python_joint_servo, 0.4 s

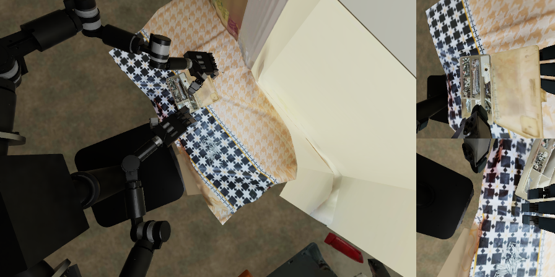R joints -58 105 27 -51 -47 56 77, 380 144 64, -31 -4 -95, -91 30 28, 114, tips -112 -41 144, -159 -168 114, -137 -196 130, -109 -214 123. L joints -145 -45 -27 73 -25 -56 128, 579 289 89, -66 -9 -74, 56 61 -57, 114, tips -113 42 144, -162 175 127, -136 196 128, -108 213 117. Camera 519 -35 1200, 2 4 -100, 93 -37 0
right.servo_j([-1.009, 1.829, 0.463, -0.890, -0.820, 0.984, 1.348])
right.gripper.move(0.114)
right.move_thumb(-0.112, -0.041, 0.144)
right.move_index(-0.159, -0.168, 0.114)
right.move_middle(-0.137, -0.196, 0.130)
right.move_ring(-0.109, -0.214, 0.123)
left.servo_j([-2.528, -0.778, -0.473, 1.269, -0.441, -0.980, 2.235])
left.gripper.move(0.114)
left.move_thumb(-0.113, 0.042, 0.144)
left.move_index(-0.162, 0.175, 0.127)
left.move_middle(-0.136, 0.196, 0.128)
left.move_ring(-0.108, 0.213, 0.117)

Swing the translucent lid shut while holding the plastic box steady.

right.move_thumb(-0.113, -0.041, 0.144)
right.move_index(-0.159, -0.168, 0.115)
right.move_middle(-0.136, -0.196, 0.130)
left.servo_j([-2.568, -0.770, -0.472, 1.296, -0.470, -1.029, 2.259])
left.move_middle(-0.135, 0.196, 0.128)
